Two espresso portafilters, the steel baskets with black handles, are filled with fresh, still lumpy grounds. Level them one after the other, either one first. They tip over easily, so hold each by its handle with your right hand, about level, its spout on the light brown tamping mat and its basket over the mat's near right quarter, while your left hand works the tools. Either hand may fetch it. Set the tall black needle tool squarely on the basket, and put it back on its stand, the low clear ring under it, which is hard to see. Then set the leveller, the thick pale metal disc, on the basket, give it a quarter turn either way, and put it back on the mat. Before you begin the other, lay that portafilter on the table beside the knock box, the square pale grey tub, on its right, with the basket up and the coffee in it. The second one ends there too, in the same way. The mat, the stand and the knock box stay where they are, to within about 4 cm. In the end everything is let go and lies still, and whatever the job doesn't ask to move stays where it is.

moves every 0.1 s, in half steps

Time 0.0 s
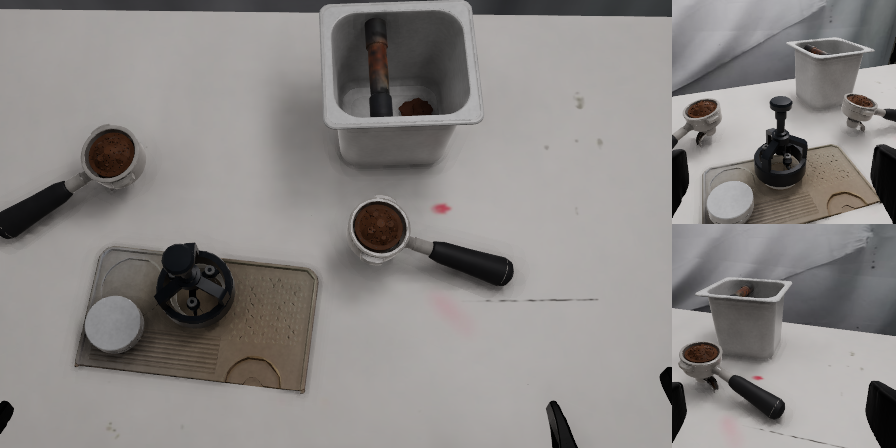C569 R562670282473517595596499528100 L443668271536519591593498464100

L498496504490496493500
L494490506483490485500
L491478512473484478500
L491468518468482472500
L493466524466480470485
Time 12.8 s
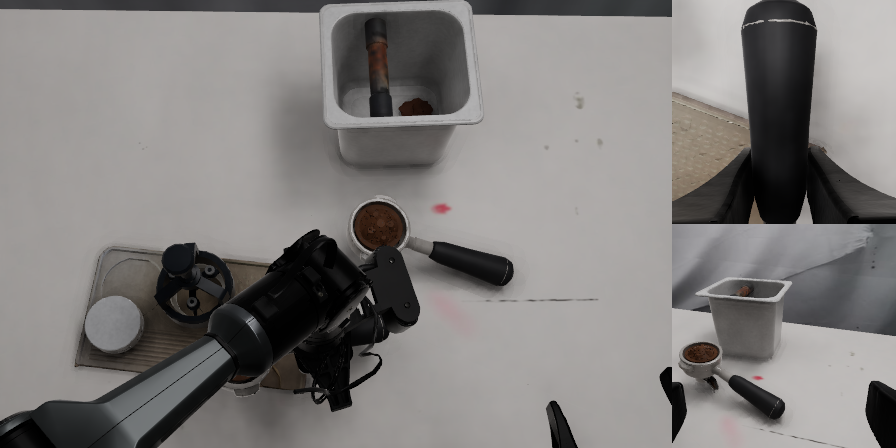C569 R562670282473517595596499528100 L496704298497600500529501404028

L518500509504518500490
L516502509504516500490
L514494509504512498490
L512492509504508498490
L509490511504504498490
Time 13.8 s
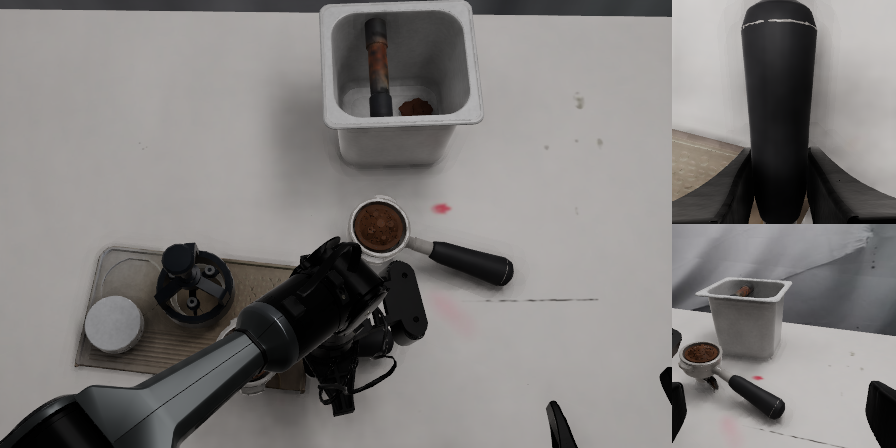C569 R562670282473517595596499528100 L497712298492600497523498403028

L507480510504500496490
L509476511506500496490
L507476510506502496490
L508476508504502496490
L508476508504502496490
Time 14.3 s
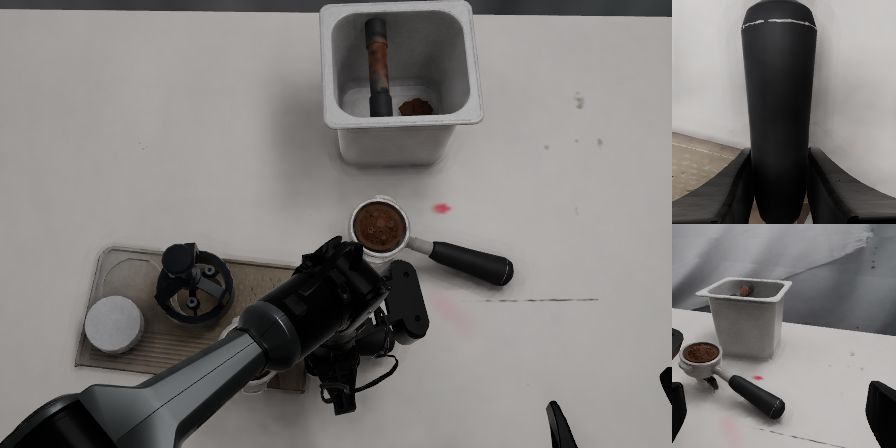C569 R562670282473517595596499528100 L498711298493600497523499403028

L506478508
L502482504
L500486504
L500490502
L500496502
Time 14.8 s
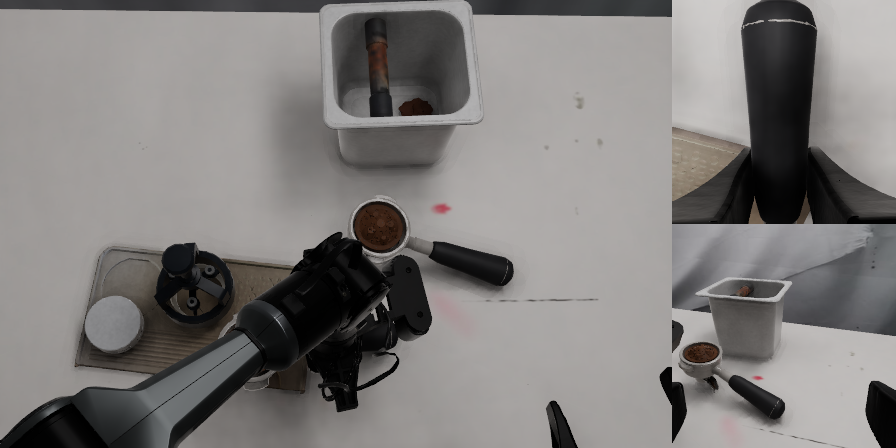C569 R562670282473517595596499528100 L499709299494600498522500403028

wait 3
L496524496498498500490
L494548494496498502490
L492552492494498502490
L491548489494498504490
L493536490494498504490
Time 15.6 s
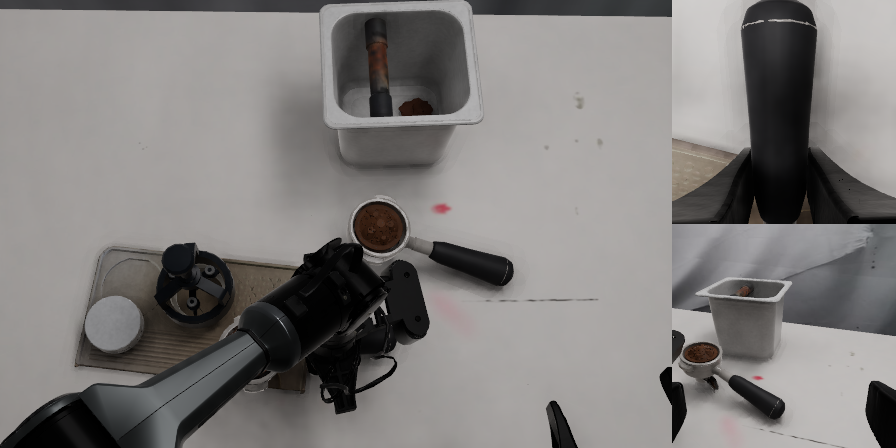C569 R562670282473517595596499528100 L498713299494600498522500402028

L494526492
L492526492
L492526492
L494526492
L494526492
L494524492
L494524492
L492522492
L492522492
L492520492496500504528
L492518492496500504528
L492518492496500504523
L504492502502500498505
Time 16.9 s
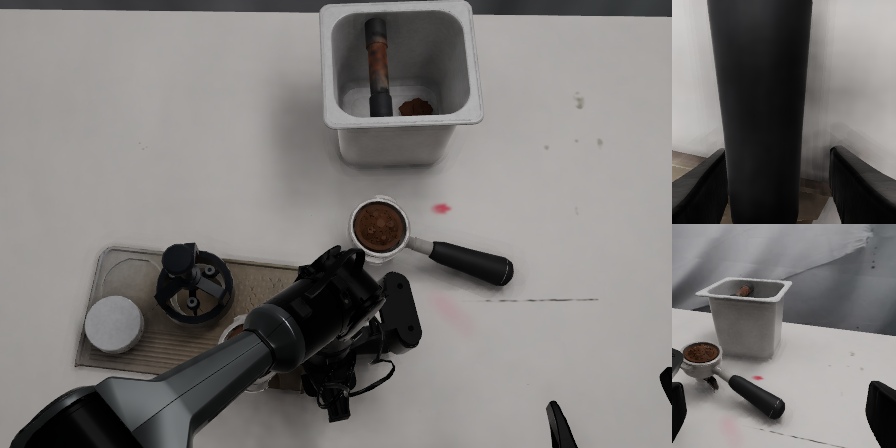C569 R562670282473517595596499528100 L496718296490599494522496403054

L510480509504500494500
L510482509504500494500
L510482509504500494500
R496500502491500510500 L510454507508500492500
R492498502485498517500 L508428504511500489500
R490498501485498517500 L506434502509500490500
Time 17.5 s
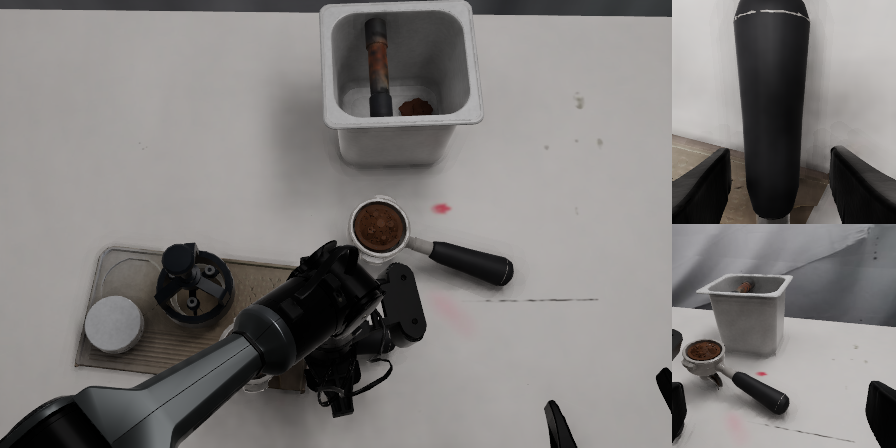C569 R562671282472520594596505528100 L498711298495600499522500402054

R488490503481498523500 L492432500506502492500
R484486505476498527500 L480432495504502494500
R486486505479500525500 L476438493504502496500
R484486507479500525484 L457444489
R481486509477500525484 L439450486498502500500
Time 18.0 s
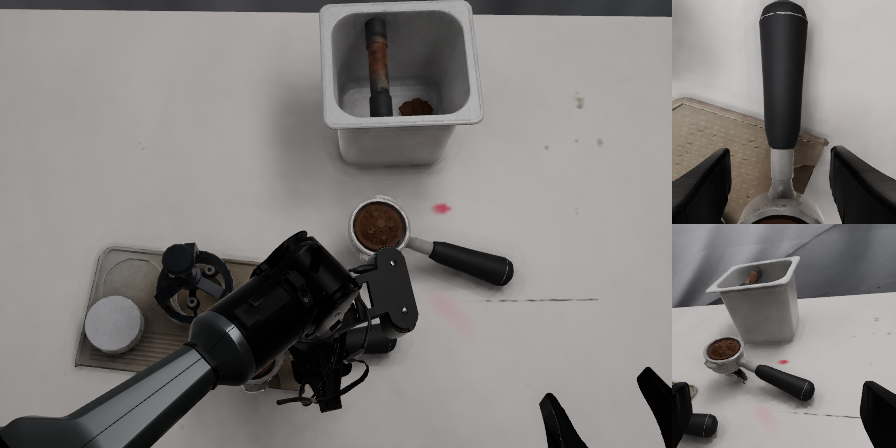C569 R559670283468528590594523526089 L495697298501600504522504403054

R481486509479500523491 L437462488
R477486511475500525484 L428466492498502502500
R473488512468500528485 L422470494502502504500
R479488509477500523492 L442480493
R477488511475502525484 L446482497
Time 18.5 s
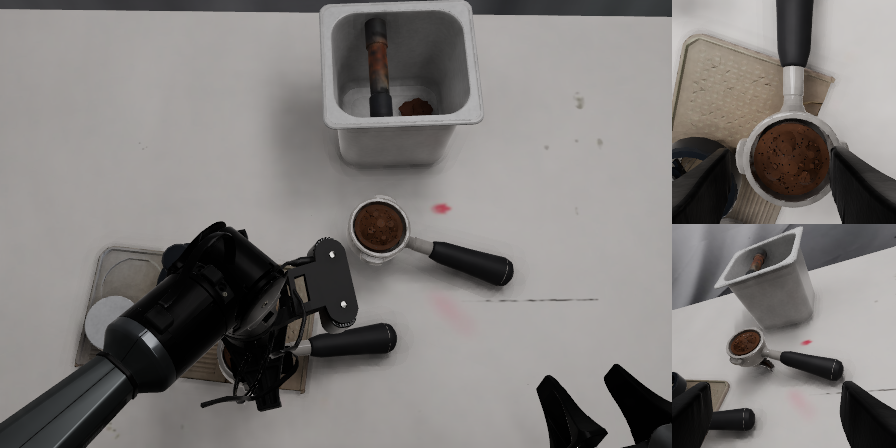C569 R555669284463538585588543519067 L482690298502600505523504403054

R473490512470504526484 L444482499502502504500
R467490516464504530491 L440476499504502504500
R465492518462506532500 L442474501506502502500
R463492518460508532500 L448476501
R461494518458510532500 L454478499504500502500
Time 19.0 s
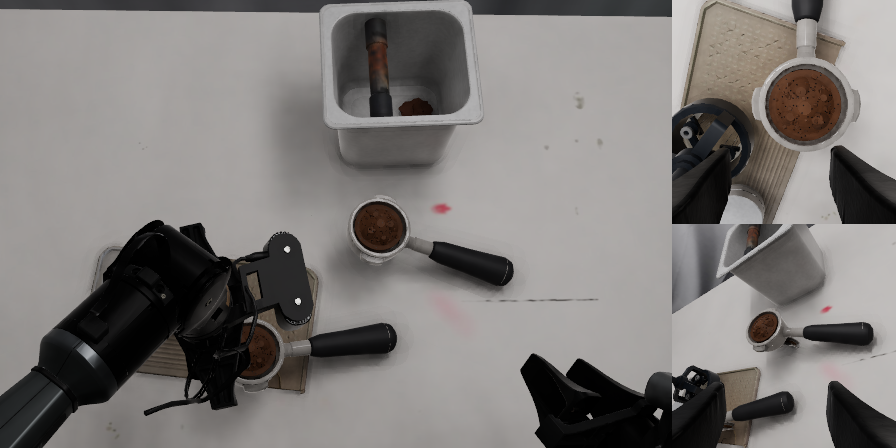C569 R549668287457550575577563503055 L473685298503600508523507403054

R461496518458510530500 L466486498
R461498518458512528500 L480494497
R461500518458512526500 L488500497
R459502520458512526500 L490502495498502506500
R457506520459512524500 L490504495498502506500
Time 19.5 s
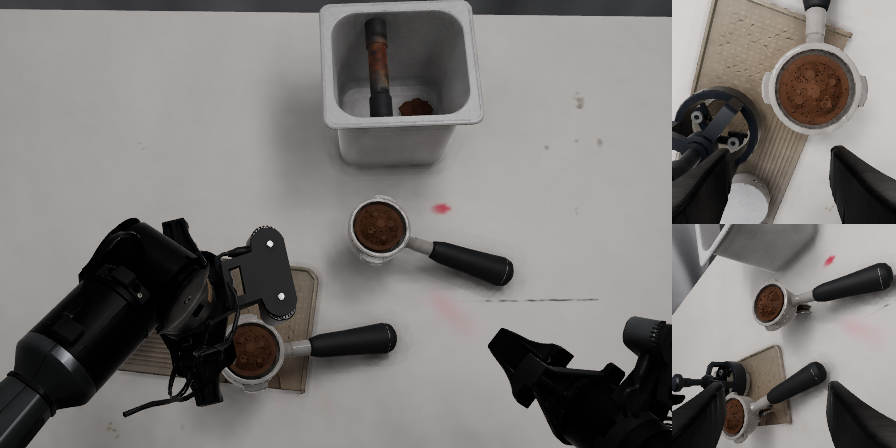C569 R541669290452562562563573476055 L471684298504599509524508403054

R453508519457512524500 L490504495
R451510517457514524500 L492502498
R451512517455514521500 L494502498
R449514517455516519500 L498502498
R449516515455516517500
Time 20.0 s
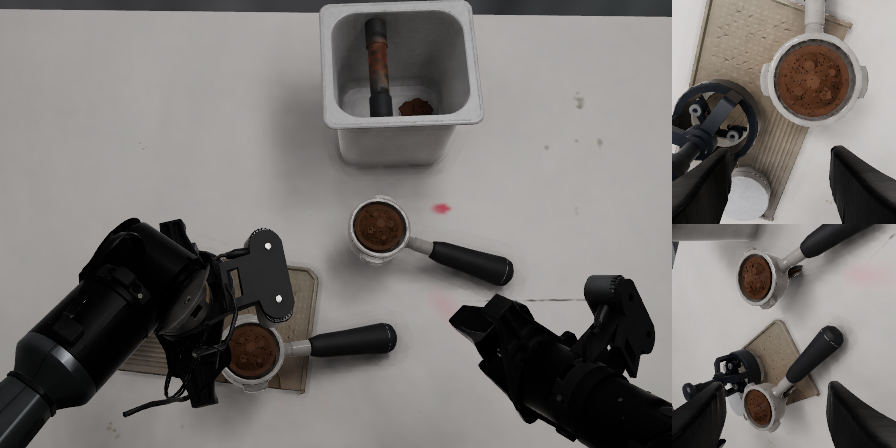C569 R532673293449572547549570448055 L470684298502600509523508403054

R447520515455518517500
R447524513455518515500
R445524511455520515500
R445526511453520513500
R445530509453520511500
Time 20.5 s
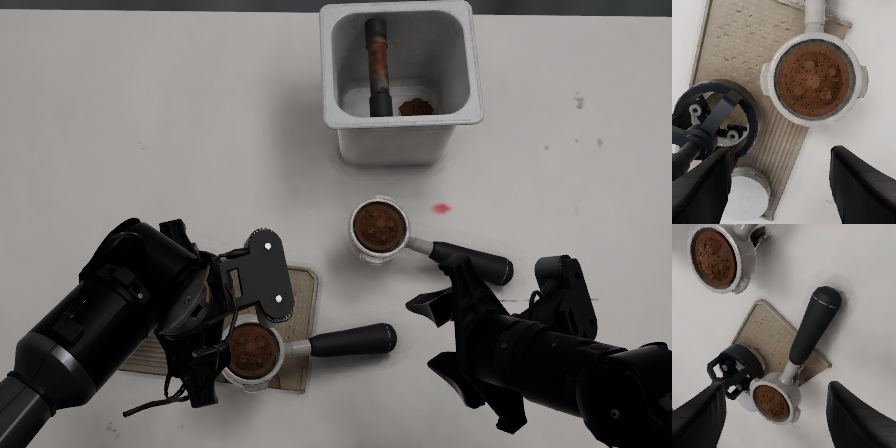C569 R522679296447579531534553422055 L470684298502600509523508403054

R446532507453520509500
R444536505455518507500
R444538503455518507500
R444540503458518506500
R448538503462518504500
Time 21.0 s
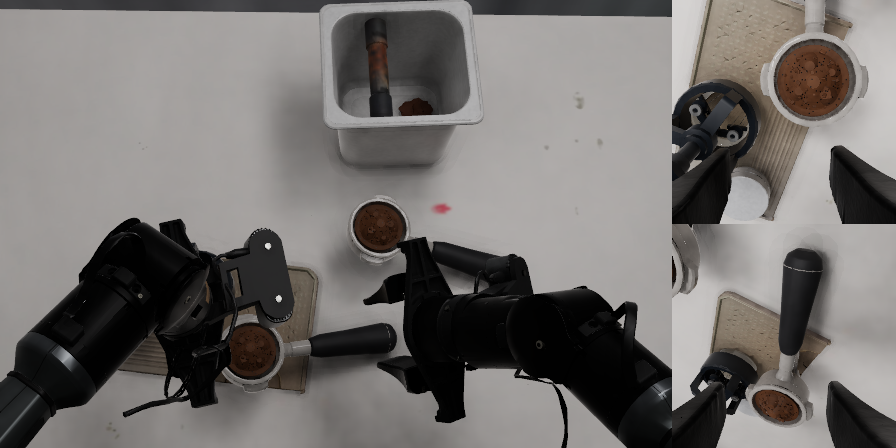C569 R512687297447584514520529406055 L470684298502600509523508403054

R460528502472512502500
R468526502480508503500
R474524501488506501500
R476522503490504501500
R482516503494502502500
